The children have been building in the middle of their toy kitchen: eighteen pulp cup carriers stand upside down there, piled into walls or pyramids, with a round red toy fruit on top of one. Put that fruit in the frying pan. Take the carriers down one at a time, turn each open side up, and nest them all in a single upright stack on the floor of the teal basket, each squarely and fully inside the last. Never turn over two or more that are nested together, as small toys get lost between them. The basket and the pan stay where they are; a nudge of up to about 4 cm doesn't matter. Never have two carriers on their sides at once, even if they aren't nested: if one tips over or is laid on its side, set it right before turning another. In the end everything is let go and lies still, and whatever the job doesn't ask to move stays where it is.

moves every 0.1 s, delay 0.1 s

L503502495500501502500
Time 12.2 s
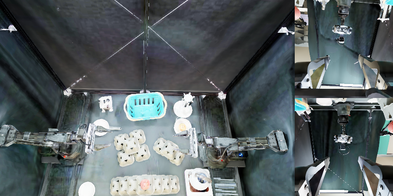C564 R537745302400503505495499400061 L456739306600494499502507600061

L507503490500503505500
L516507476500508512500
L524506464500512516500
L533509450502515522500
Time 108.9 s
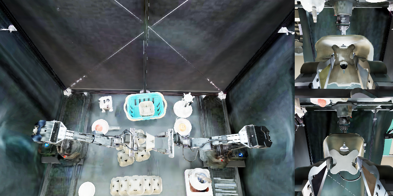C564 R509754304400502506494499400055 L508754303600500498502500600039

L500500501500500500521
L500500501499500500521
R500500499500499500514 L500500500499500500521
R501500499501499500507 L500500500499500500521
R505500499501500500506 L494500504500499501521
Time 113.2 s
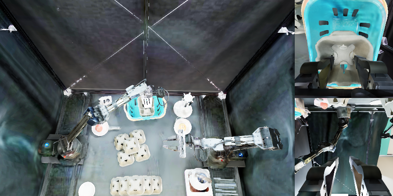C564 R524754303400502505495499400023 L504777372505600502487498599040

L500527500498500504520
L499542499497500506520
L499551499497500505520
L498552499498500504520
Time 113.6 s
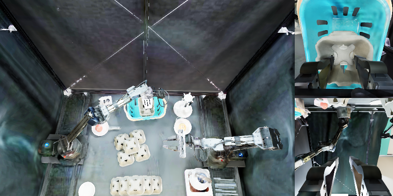C564 R524754303400502505495499400023 L505783372504600501487499599040

L498545499498500504520
L498536498499500503520
L498528498499500503520
L498524498499500502520
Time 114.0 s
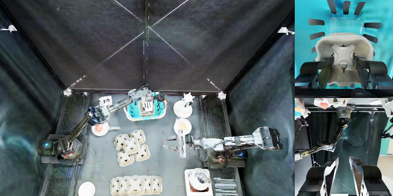C564 R524754303400502505495499400023 L505794373502600501487500599040

L498518497
L497515497
L497511497499500503496
L498509498
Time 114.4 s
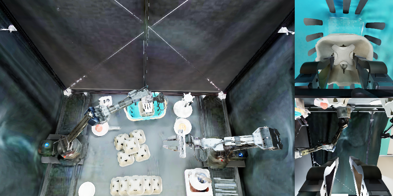C564 R524754303400502505495499400023 L505798373502600501487500599040

L498501497
L499494497
L500474497500500499484
L501458496501500497484
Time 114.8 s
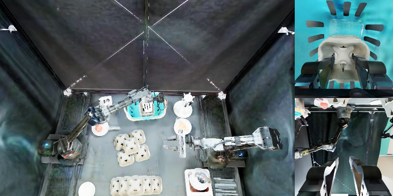C564 R524754303400502505495499400023 L504796372500600500487500599034

L500500500500500500491
L500500500
L499505500
L498503499
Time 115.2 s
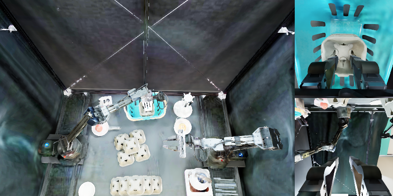C564 R524754303400502505495499400023 L504791372502600500487500599022

L499503500
L500503500
L498467484504500493500
L496431469507500485500
L492423446509500479500
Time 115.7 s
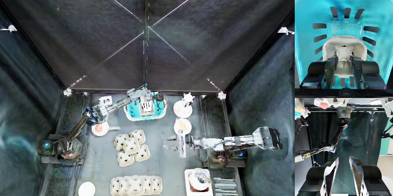C564 R524754303400502505495499400023 L503787371504600502486499599022

L489439427508502478500
L486468416505504480500
L483482414502505481500
L480492414500506483539
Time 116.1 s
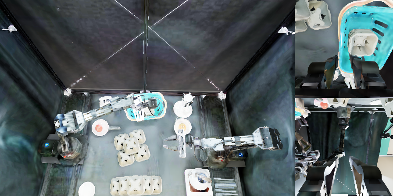C564 R524754303400502505495499400023 L498766347531595510486494599022

L480497413498507484539
L479503412496508485526
L479507412494510487506
L480510413493511489500
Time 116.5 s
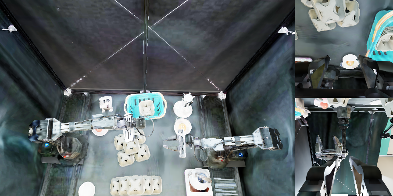C564 R524754303400502505495499400023 L491762318551586505493499600060

L480513413492512490500
L479516413491513492500
L479518413490514493500
L479521420491514495500
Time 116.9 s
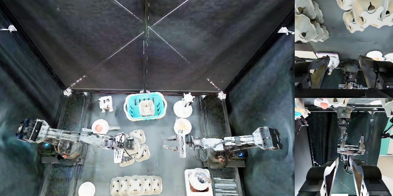C564 R524754303400502505495499400023 L483763288562578488507510599060

L481523427491512497500
L484524441493510499500
L487526451494508500500
L491526469497505501500
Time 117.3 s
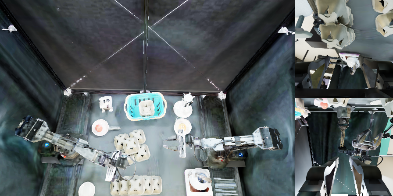C564 R524754303400502505495499400023 L477766265564571471521520596060

L495526481499503502500
L497522491501502502500
L497518495502502503500
L497516497502501503500
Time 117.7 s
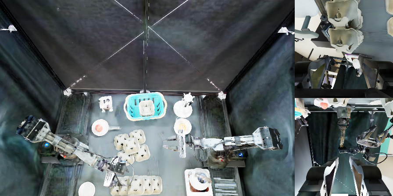C564 R524754303400502505495499400023 L475769259564569467524523594060

L498515497502501503500
L498515497502501503500
L498515497502501503500
L498511497
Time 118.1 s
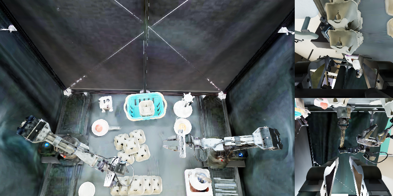C564 R524754303400502505495499400023 L475771259564570467524522594060

L499506498
L499503500
hold
hold
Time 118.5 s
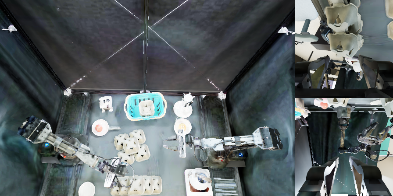C564 R524754303400502505495499400023 L475773258562571467525522594060

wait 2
L502500499500499504500
L504499498501499507500
L510495495504497515500
L516491493507495521500
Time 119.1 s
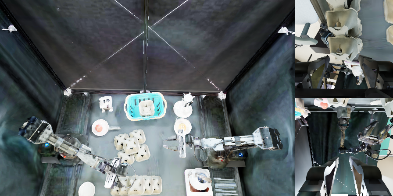C564 R524754303400502505495499400023 L475775258557576469522522595060

L520490492510493527500
L522489491512492530500
L521490492512491530500
L520490493512492529500
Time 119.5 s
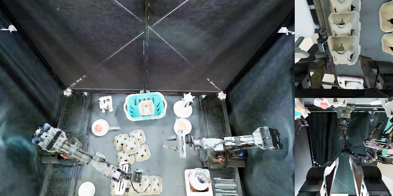C564 R524754303400502505495499400023 L481774254529594483508515599060

L517498495511493524500
L515504496509494519500
L510510499505495511500
L506512501502497504500
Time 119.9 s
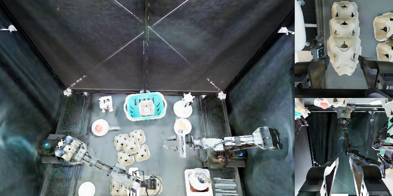C564 R524754303400502505495499400023 L486778251501600498499502600060

L504507502
L503503502
L502500503
L501498504
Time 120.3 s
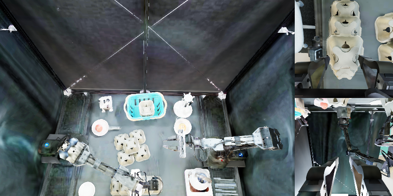C564 R524754303400502505495499400023 L487782250499600499498501600060

L501496504
L501495504
L501495503
L501495504
L501495503
L501495504
L501495503
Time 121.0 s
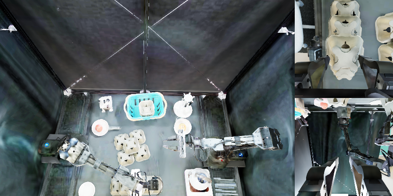C564 R524754303400502505495499400023 L488782251499600499497501600060

L500495502
L500495500
L500496500
L500498500
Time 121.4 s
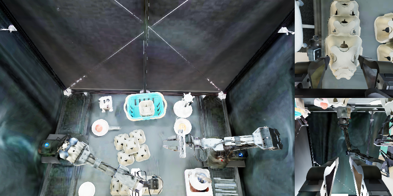C564 R524754303400502505495499400023 L488782251499600499497501600060

hold
hold
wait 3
L499502500
L498505500501500501500
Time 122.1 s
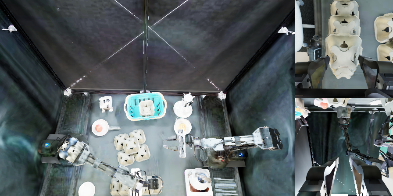C564 R524754303400502505495499400023 L488781251499600499497501600060

L498507501
L497508500501500502500
L497509500
L498509500
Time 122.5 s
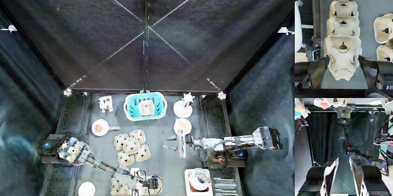C564 R524754303400502505495499400023 L487783252498600500496500600060

L499511499501500502495
L499511499501500501495
L499512499500500501495
L499514499
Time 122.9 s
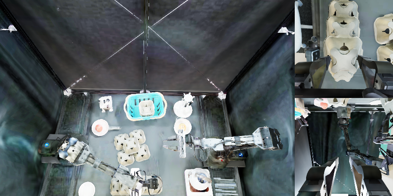C564 R524754303400502505495499400023 L487784252499600500496500600056

L499516499
L500500500500500500500
hold
hold
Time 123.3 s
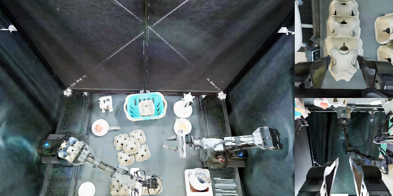C564 R524754303400502505495499400023 L487784252500600499496501600055

hold
L501501500500500500466
L500501499500500500466
L500501500500500500467
hold
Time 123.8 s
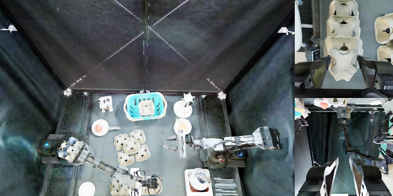C564 R524754303400502505495499400023 L487784252500600499496501600055

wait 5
L500494500
L500488501
L500473508498501495490
L500460515495501489490
L499455530492502478490
L498461543490503471490
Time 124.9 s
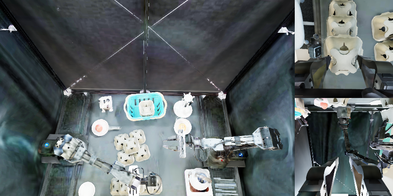C564 R524754303400502505495499400023 L486775255507600496498505600055

L498469549491503466490
L499477549492502464490
L499485545494501462490
L499488544496500461490
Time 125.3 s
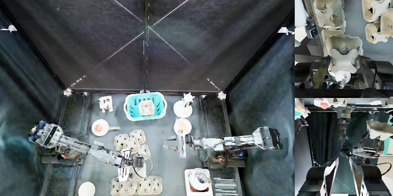C564 R524754303400502505495499400023 L486763272546587484504516599055

L500491542499498461490
L501492541501497462490
L503493538503497462490
L503494537505496462490
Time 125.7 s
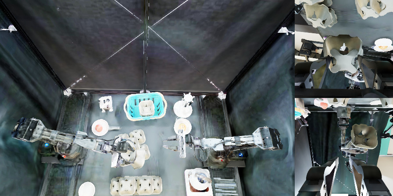C564 R524754303400502505495499400023 L485758287582555485509515599055

R493499500 L503495533506495466490
R487500500 L503496530505494469490
R470498500 L503498524504494476490
R456497500 L502502519504496481490
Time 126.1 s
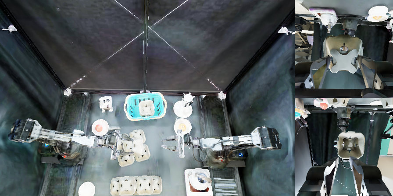C564 R521755304400503505495499400023 L485754299598516492507506600055

R447497499 L502506512503497488490
R445496499 L502508508503498493490
R447496498 L502510503502499498490
R451496497 L502511502
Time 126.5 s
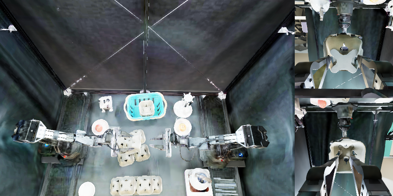C564 R503755305400503506494499400023 L486752303600498496504502600055

R459495496 L502512501
R466494495 L501513501501500503490
R477495495 L501513500501500503490
R485495496 L502512501501499503490
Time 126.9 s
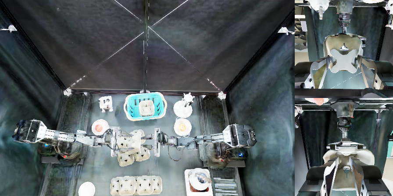C564 R490756306400503506494499400023 L486752303600498496504501600055

R493495496 L501508500
R497494496 L501505499
R499494496 L500503498
R500494496 L500502498
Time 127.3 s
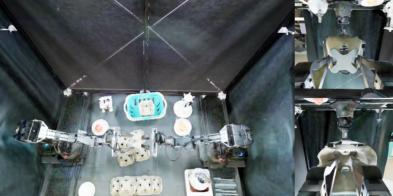C564 R487756306400503506494499400023 L486754304600499498502501600054

R500494496
R500494496
R500495496
R500495497
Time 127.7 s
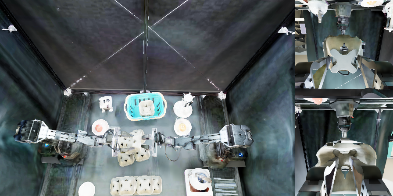C564 R487756305400503505495499400023 L486755304600500498502500600054

R501496498
R501496499
R500497500
hold
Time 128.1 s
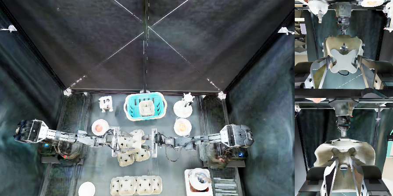C564 R487755305400502505495499400023 L486755303600500497503500600054

hold
hold
hold
R500500500500500500539
R500500500500500500539
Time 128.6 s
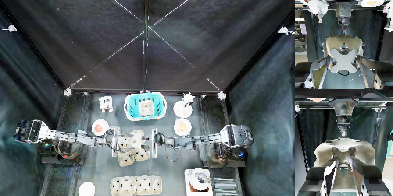C564 R487754305400502505495499400029 L486755303600500497503500600054

R500500500500500500526
R500501500500500500520
R500501500500500500520
R500501500500500500520
R500501500500500500520 L500500500500500500514
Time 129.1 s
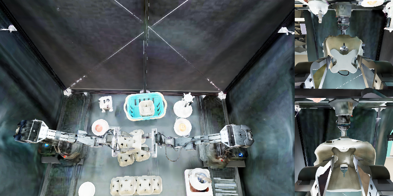C564 R487754305400502505495499400040 L486755303600500497503500600054

R500501500500500500520 L500500500499500500507
R506501503500501499520 L493501499499501501506
R513501506500502499520 L486501498
R522502521504505492520 L472507487497504506500
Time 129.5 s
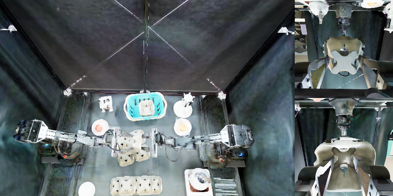C564 R487753305400502505495499400040 L485755303600501497503501600060

R527504536507508485520 L462514476495507512500
R526505554510511476520 L460525458493512520500
R524508564511513469520 L462534448492515527500
R518507568510512464520 L469541440493517531500
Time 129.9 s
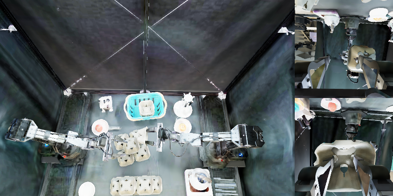C564 R495754316403520514488510401040 L473761294598517487512508599060

R514506568509510463520 L474542438496516533500
R511508566504507462520 L482536440498514531500
R509511566501506461520 L486532443500512529500
R507515565498504460520 L491525452501508524500
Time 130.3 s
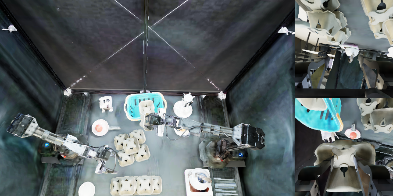C564 R500756338423558527487527405040 L464776273579552468525521595060

R506517564496502460520 L495519460503507519500
R505522561493499460520 L499511472503505512500
R506526559490498461520 L501506481502503507500
R506531551487498465520 L503499490
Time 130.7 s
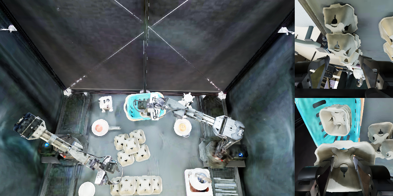C564 R502763359459588522501525403040 L461785261562570464527524593060

R506533543486498468520 L504496494
R505532530488499475520 L504493496
R505532520489499481520 L504493497
R505524511493500488520 L504494497
